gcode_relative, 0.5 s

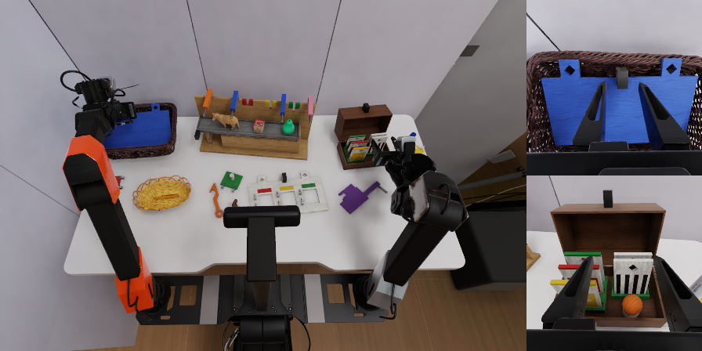R 435 -397 123, 98 12 -13, 12 -99 -2, 63. L 548 447 158, 77 9 -63, 12 -99 0, 34. Camera -113 -1 855, 50 -1 -87, -1 -100 0

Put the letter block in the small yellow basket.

T1 G91 G1 X0.0 Y0.0 Z0.0 A0.0 B0.0 C0.0 S61.6
T2 G91 G1 X-22.7 Y-3.6 Z32.2 A0.0 B0.0 C0.0 S37.5
